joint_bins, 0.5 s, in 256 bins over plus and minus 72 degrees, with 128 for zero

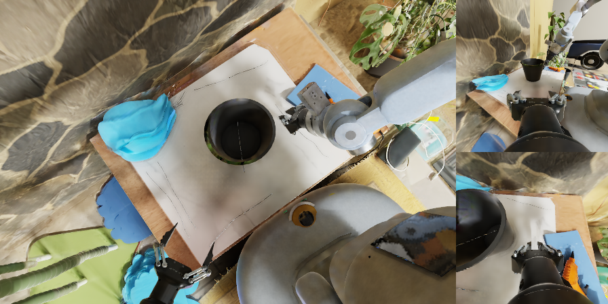R joints 3 54 -87 105 113 2 55, 394 -90 12, 41 8 -91, 17 -98 -1, 21. L joints 97 -13 -4 -95 -41 -39 21, 253 257 104, 49 -77 -42, -84 -54 0, 93. Camera 244 174 1008, 14 -9 -99, -53 -85 0

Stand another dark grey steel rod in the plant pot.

128 128 128 128 128 128 129 0 128 128 128 128 128 128 128 229
